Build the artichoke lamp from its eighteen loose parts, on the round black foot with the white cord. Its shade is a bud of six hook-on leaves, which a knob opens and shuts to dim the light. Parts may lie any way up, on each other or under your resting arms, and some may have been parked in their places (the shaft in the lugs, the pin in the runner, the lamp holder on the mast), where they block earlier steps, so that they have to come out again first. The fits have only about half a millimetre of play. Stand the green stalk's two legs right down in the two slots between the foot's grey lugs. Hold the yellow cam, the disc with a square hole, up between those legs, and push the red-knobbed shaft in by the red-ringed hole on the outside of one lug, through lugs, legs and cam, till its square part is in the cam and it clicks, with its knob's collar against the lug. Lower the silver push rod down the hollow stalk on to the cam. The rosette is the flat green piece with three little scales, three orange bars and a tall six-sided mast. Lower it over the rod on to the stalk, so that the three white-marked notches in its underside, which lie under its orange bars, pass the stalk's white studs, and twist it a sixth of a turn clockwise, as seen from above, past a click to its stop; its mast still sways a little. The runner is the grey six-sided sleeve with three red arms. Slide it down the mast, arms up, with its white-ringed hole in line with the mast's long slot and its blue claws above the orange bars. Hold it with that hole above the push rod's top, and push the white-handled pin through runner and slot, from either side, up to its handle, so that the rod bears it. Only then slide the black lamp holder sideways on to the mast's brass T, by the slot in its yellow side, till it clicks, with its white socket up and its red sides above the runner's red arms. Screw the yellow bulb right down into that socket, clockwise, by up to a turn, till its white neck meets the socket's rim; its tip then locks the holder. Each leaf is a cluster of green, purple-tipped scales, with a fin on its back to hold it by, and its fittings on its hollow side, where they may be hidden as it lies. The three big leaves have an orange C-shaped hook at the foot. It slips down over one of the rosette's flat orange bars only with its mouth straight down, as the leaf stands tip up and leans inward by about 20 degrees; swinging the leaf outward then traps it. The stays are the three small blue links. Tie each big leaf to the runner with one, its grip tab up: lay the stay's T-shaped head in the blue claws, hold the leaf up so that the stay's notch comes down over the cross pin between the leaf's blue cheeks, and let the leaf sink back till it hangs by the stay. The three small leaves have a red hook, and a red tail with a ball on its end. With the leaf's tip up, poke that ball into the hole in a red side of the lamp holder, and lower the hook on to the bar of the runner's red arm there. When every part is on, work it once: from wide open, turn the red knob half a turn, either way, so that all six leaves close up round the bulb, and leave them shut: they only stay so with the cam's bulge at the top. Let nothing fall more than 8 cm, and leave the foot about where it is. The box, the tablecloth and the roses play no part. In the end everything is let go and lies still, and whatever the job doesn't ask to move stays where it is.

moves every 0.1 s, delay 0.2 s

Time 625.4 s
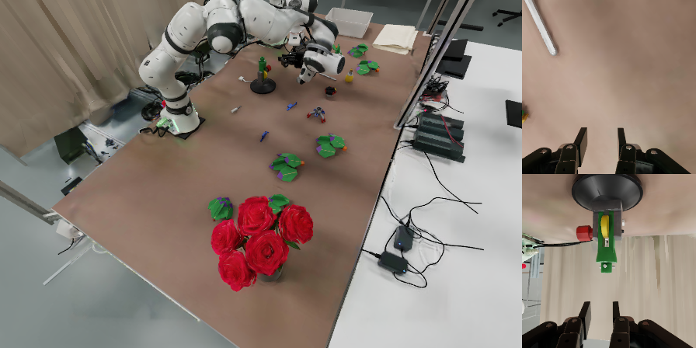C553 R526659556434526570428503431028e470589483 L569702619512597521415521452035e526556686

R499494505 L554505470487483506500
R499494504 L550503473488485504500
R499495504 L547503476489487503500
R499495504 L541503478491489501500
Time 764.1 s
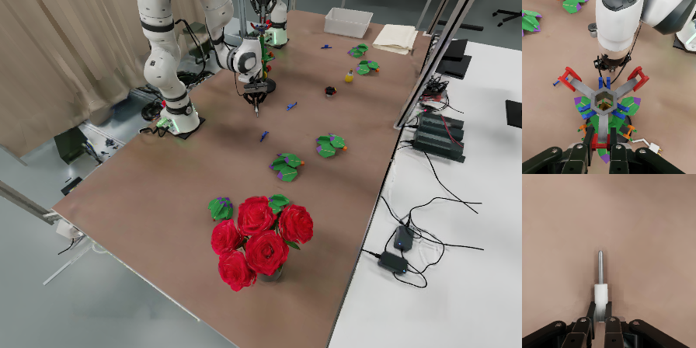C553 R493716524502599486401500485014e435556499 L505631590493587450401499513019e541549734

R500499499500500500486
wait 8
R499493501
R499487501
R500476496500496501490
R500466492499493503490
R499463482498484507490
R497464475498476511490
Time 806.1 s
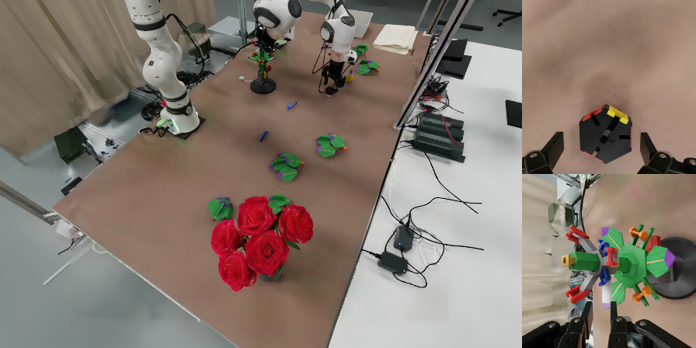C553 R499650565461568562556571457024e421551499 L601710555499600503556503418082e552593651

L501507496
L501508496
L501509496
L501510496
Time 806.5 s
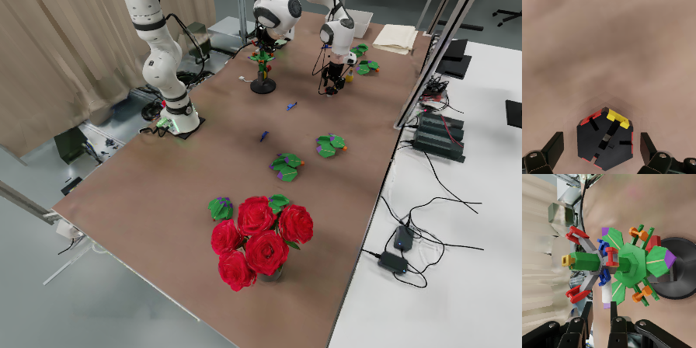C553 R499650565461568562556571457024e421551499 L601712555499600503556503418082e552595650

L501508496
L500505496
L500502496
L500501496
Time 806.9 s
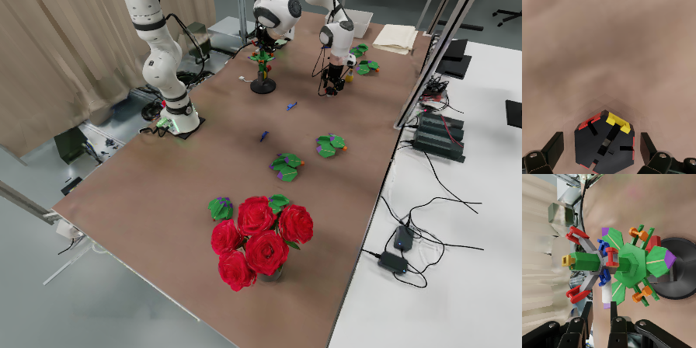C553 R500650565461568562556571457024e421551499 L601714555499600503556503417082e552596650

L500501496
L500501496
L500501497
L499501498
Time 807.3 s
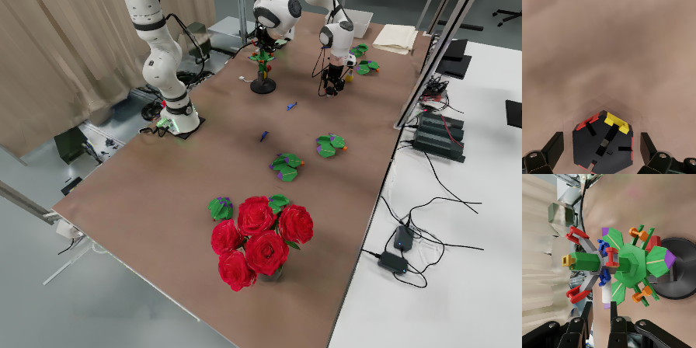C553 R500650565461568562556571457024e421551499 L601714554500600502556502417082e552596650

L499501499
L499501499
L498501499
L498501499
L498501499
L498501499
L498501499
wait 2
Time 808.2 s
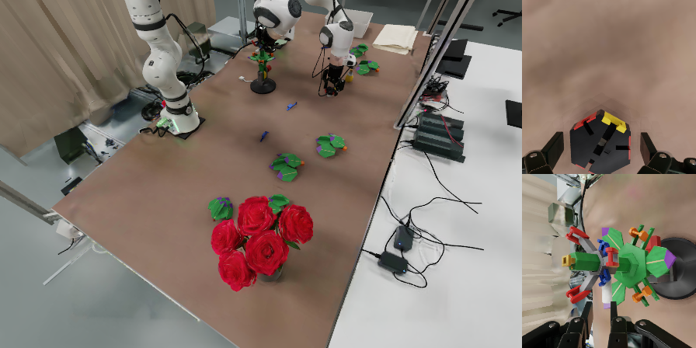C553 R500650565461568562556571457024e421551499 L601714553500600501556501417082e552596650

hold
L501500502
L501500502
hold
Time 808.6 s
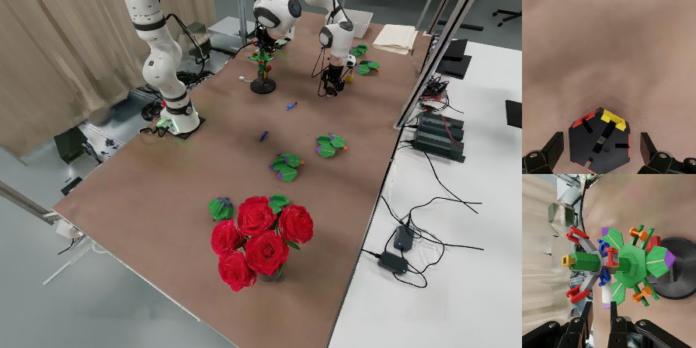C553 R500650565461568562556571457024e421551499 L601714553499600501556501417082e552596650

hold
hold
hold
hold
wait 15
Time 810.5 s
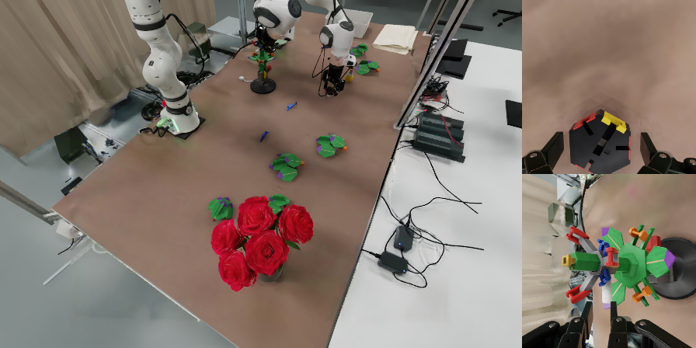C553 R500650565461568562556571457024e421551499 L601714554499600501556501417082e552596650

L500500500500500499460
L500500500500500499460
L501500500500500499460
L501500501500500499460
L502500501500500499460
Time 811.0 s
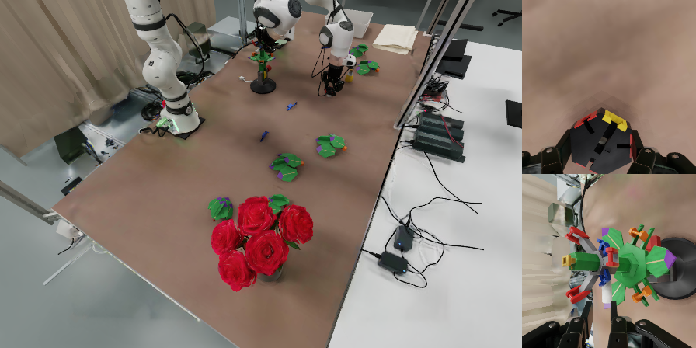C553 R500650565461568562556571457024e421551499 L601714553499600500556501417059e552595650

L502500501500500499460
L502500501500500500460
hold
hold
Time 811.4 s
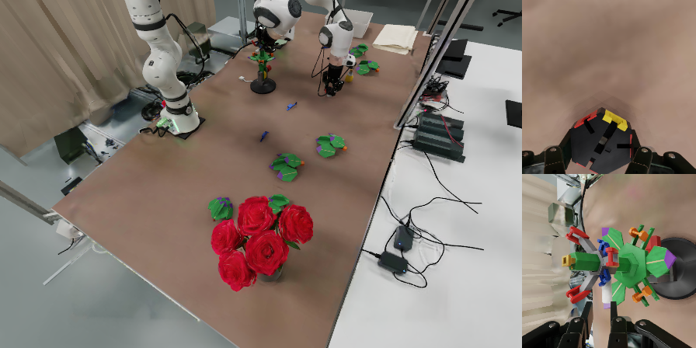C553 R500650565461568562556571457024e421551499 L601714553499600500556500417059e552595650

hold
hold
hold
hold
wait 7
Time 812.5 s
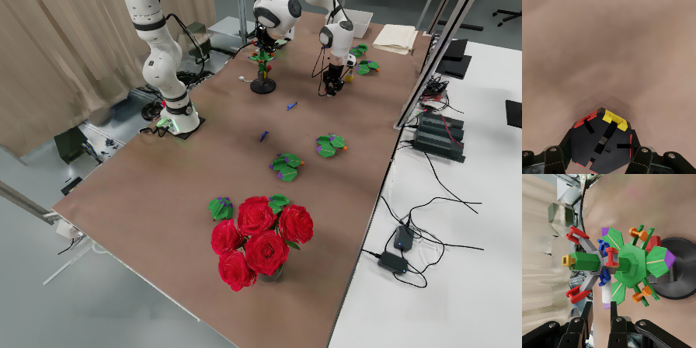C553 R500650565461568562556571457024e421551499 L601714554499600500556500417059e552595651

R501501498498500499500 L499493499
R503502497495501498500 L499485500
R506503493490502496500 L490476506501505505490
R508504489485504494500 L480469514501511511490
R512501484478506490500 L460470523498522521490
R514496481474508487500 L443474529495529531490
R519484479471511481500 L431474530489534536490
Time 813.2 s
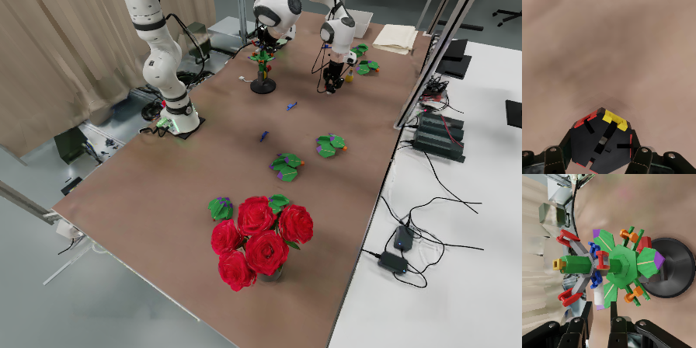C553 R503652563465575556557564449024e420550499 L598708556492600502547505412059e554591653

R524474479470513476500 L427472528484535538490
R527460482473515472500 L427464521477534536490
R528452485476516469500 L427457516473532535490
R524446489481515468500 L430448510467529533490
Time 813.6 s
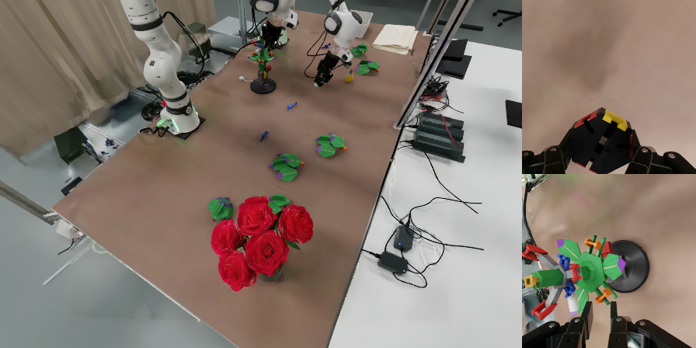C553 R513647559487592536559536428024e412549501 L577701565456590499508503400059e560583661

R521444492485514469500 L432442507464527531490
R515444495490512471500 L439435504460524528490
R512445497493511472500 L443431502457521527490
R508448497496510475540 L450426499454517525490
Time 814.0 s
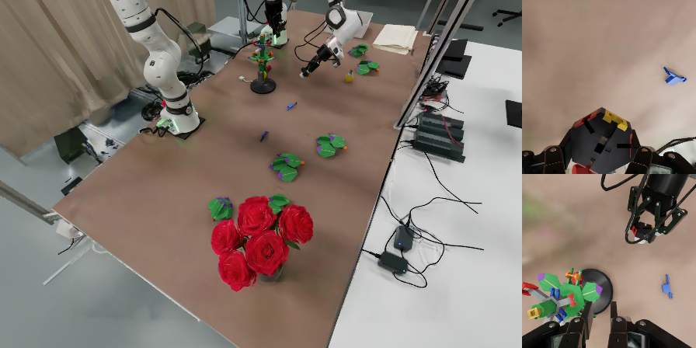C553 R523630561519595523556508417024e399548503 L556687568427567490481466408059e565577668

R505451498497509477540 L455423498452514523490
R501455498498508479540 L463419498450510520490
R500458498498507481540 L468417497449507519490
R497463497499506483530 L475414498448504517490
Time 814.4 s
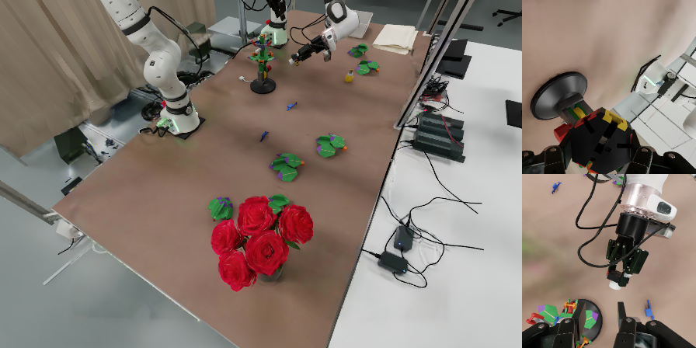C553 R527612566544587522550497413059e388549505 L539663567409535478482418446059e568572676

R496466497499506484516 L480413498447501515490
R496471497500505486500 L486415499448497513490
R496475498500505487500 L491417499449494512490
R498486497499505490500 L496423501454491510490
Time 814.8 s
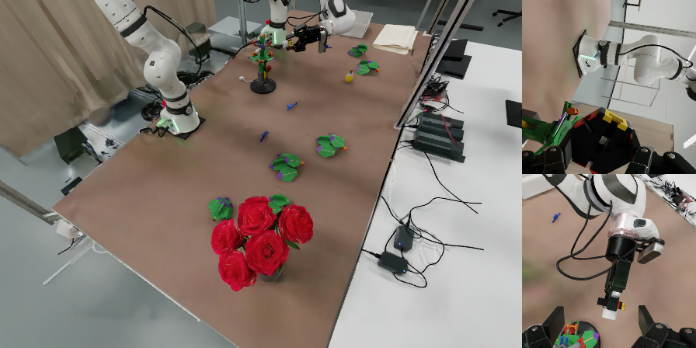C553 R528602569554581524547494412082e383550505 L533642567405508471494401492059e568568681

R501495496499504492500 L500429502457490509490
R502503494498504494500 L503437502463490507490
R504507492497504495500 L505443502467490506490
R503506491497504496500 L507452501474490505490
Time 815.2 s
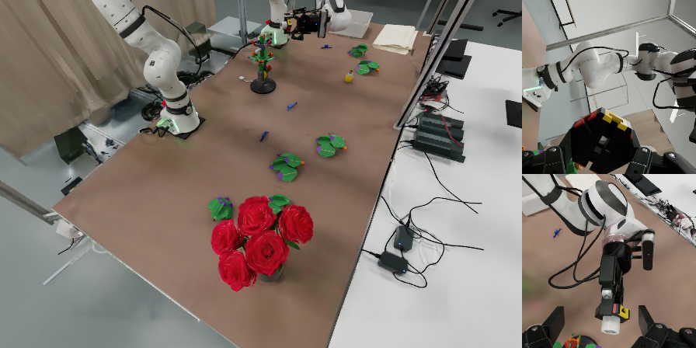C553 R529599571560576525546493412082e381551506 L531621568408482465502409541059e566564686

R501504492497503497500 L507458501478491504490
R501502492497503497500 L507465501483492504490
R500501492497503497500 L507469501486493504490
R500501492497503497500 L506475500490495503490
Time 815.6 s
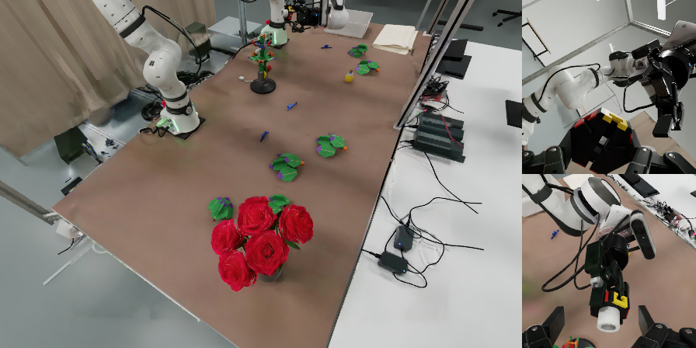C553 R529600571560576524545492411082e381551506 L531613569411473464501419558059e565563688

R500501492497503497500 L506480499494497503490
R500501492497503497500 L506483498496498502490
R500501492497503497500 L506484497497498502490
R500501493498502498500 L506484497498498502490
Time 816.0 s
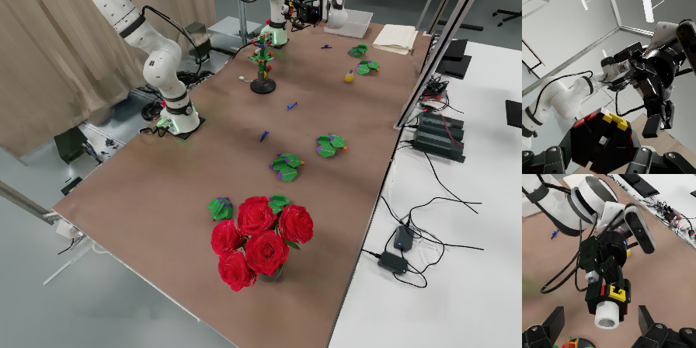C553 R529600571561576524545492411082e381551506 L531610570412470463500423564059e565562688

R498500494498502498500 L506484497498498503490
R497498495 L506485497498498503490
R497497496 L506485497498499503490
R497497496 L505485498498499502490
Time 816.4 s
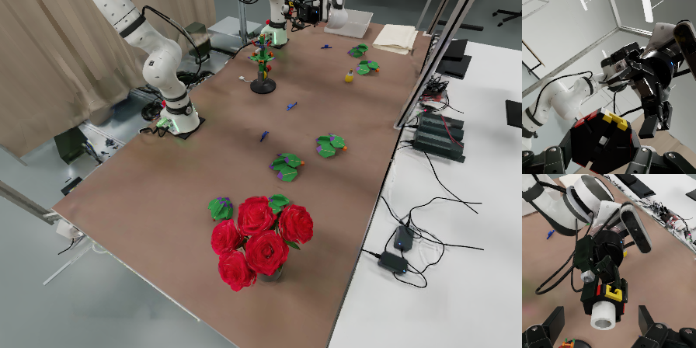C553 R530601570562575522544490411082e381551507 L531610570412470463500423564059e565562689

R497497496 L505485497498499502490
R497497496 L506485497498499502490
R497497496 L506485497498499502490
R497498497 L506485497498499502490
R497499497 L506485497498499502490
R498500498 L506485497498499502490
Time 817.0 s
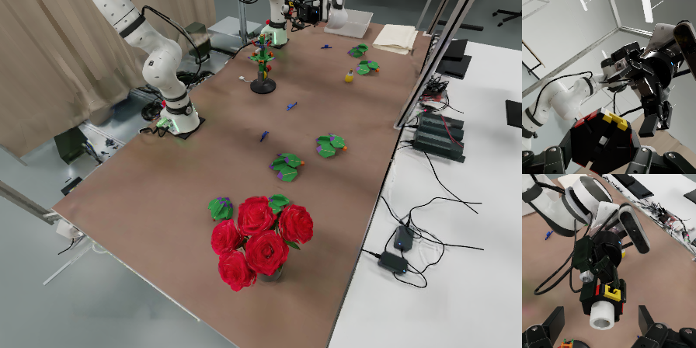C553 R530600569563575521543489410082e380551507 L531610570412470463500423564059e565562689

L505487497
L504490497
L502494498
L501496498
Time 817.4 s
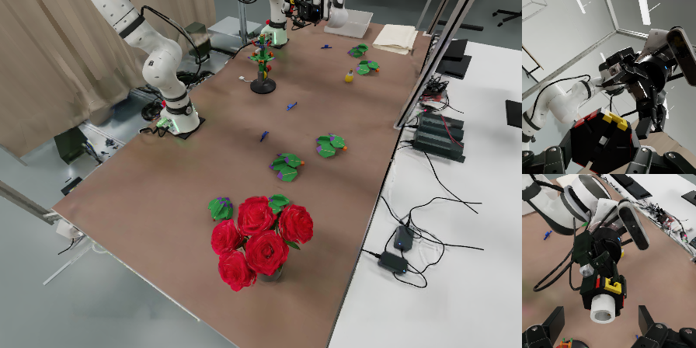C553 R529600569563575521543489410082e379552507 L532607570413468463500424565059e565561689

L501497497
L501497497
L502497497
L502497497
L502497497
L502497498
L502497498
L501498498
L501498498
L501498498
L501498498
L501498498
L501498498
L501499498
hold
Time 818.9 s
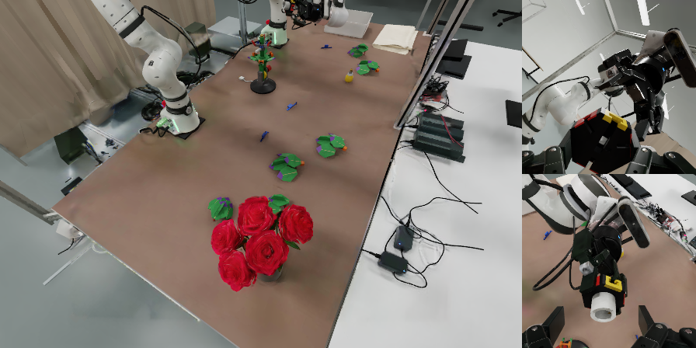C553 R529600569563575521543489410082e379552508 L532607569413468463500425566059e564561689

hold
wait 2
R506506502
R512513504
R517518505
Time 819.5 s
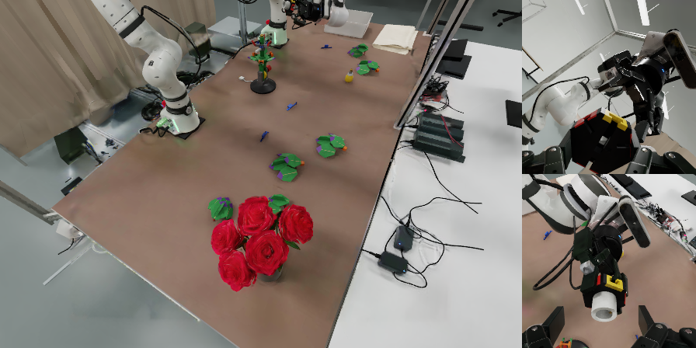C553 R529600569563575521543489410082e380551508 L533606569413468463500424565059e564561689

R521520507
R522518509
R521516509
R519513509
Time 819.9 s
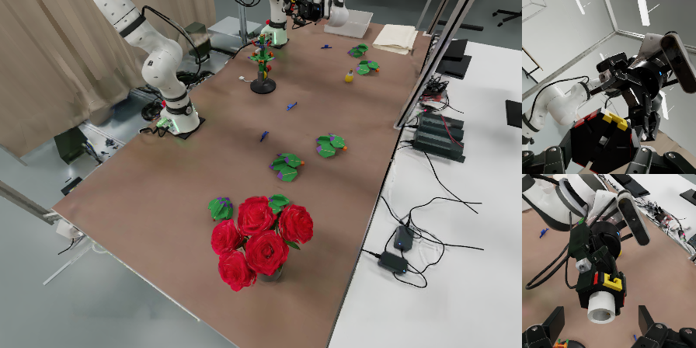C553 R532605568563575519542487410082e382551509 L533606569413468463500424565059e564561689

R517510510
R515508510
R515507510
R515507510
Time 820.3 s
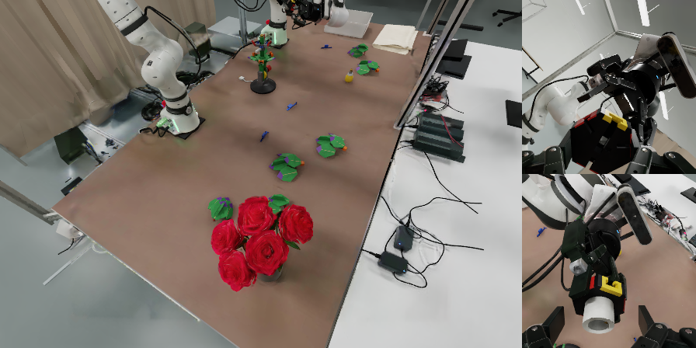C553 R535608569563575519542487410082e386550509 L533606569413467463500424565059e565562689

R515506510
R513504509
R512502509
R511500509
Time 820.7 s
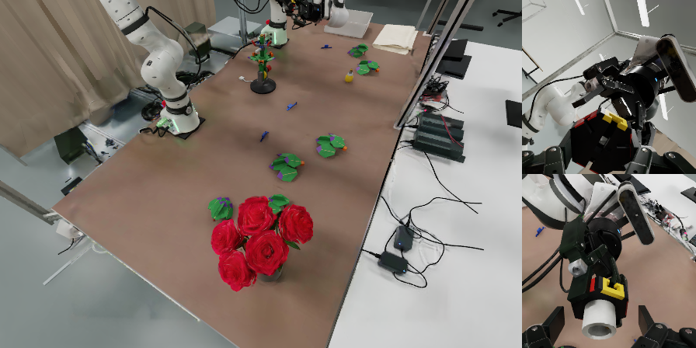C553 R536610569563575519542487410082e387550509 L533606569413467463501424565059e565562689

R510499509
R510499509
R510500509
R510500508
R510500508
R510500508
R510500508
R510500508
R509500507
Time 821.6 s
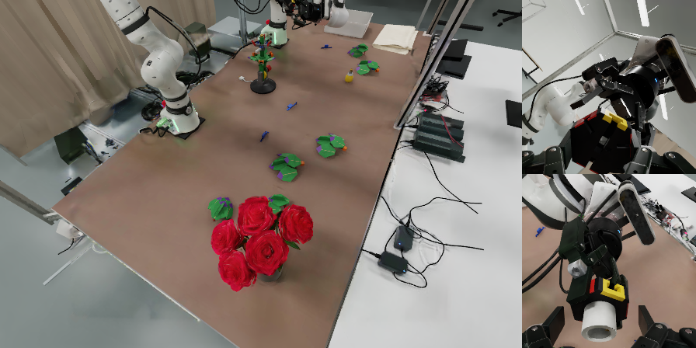C553 R536610570563575519542487410082e389550509 L533606569413467463501424565059e565562689

R507501506
R504501504
R501500502
hold
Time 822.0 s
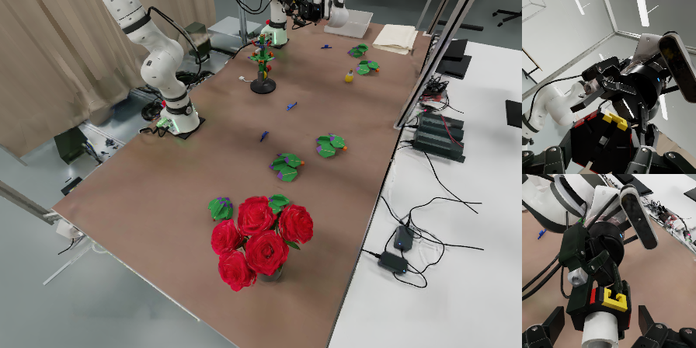C553 R538610571563575521543489410082e391550509 L533606569413467463501424565059e565562689

hold
hold
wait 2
R499499500499500500460
R499499500499500500460
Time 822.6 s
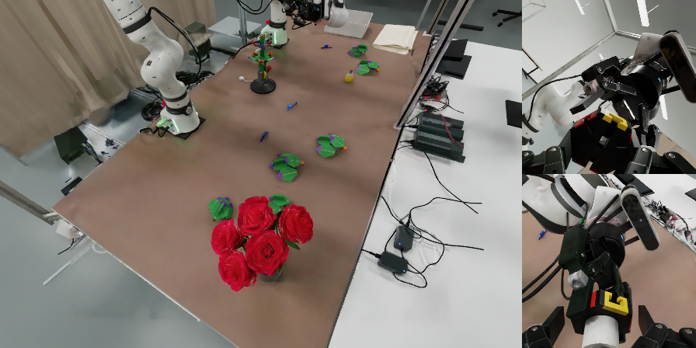C553 R539610571563575521543489410082e391549509 L533606569413467463501424565059e565562689

R499499500499500500460
R499500499499500500460
R499500500500500500460
R499500500500500500460
